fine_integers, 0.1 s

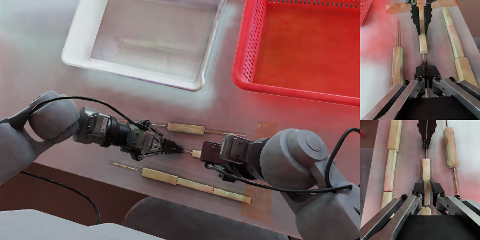R 226 -24 14, -1 53 -85, 100 3 0, 13. L 224 57 10, 2 -71 -71, -100 -3 0, 2. Camera 184 -164 845, 13 27 -95, 24 -94 -24
22568,-2420,1394,-18785,-19337,-5343,1334,22412,5712,973,17873,-17406,7365,152

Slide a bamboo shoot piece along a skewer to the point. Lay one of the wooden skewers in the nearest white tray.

22566,-2420,1391,-18778,-19372,-5326,413,22410,5700,989,17848,-17408,7361,0
